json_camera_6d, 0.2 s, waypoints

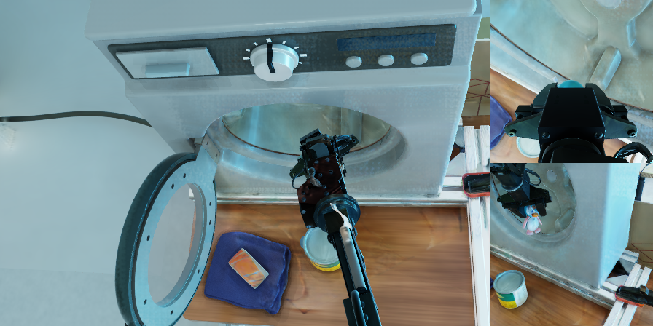R 110 -14 820, 10 -16 98, 85 -50 -17, 32. Camera 939, -23 -37 -90
{"arm": {"position": [0.110, -0.014, 0.820], "rotation": [-0.516, -0.852, -0.088, 0.850, -0.498, -0.169], "gripper": 0.032}}

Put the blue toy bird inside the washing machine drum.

{"arm": {"position": [0.104, -0.056, 0.849], "rotation": [-0.516, -0.854, -0.064, 0.850, -0.500, -0.168], "gripper": 0.028}}
